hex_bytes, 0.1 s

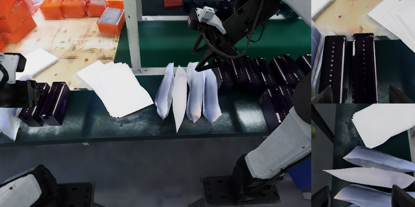R 118 321 370, -62 78 -3, -4 1 100, 65. L -358 402 318, -5 73 68, 100 4 3, 57. Camera 571, 1 82 57, 100 -1 0

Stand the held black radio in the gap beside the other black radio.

80080080080080080054680B7FC7FF8028097FD6C7
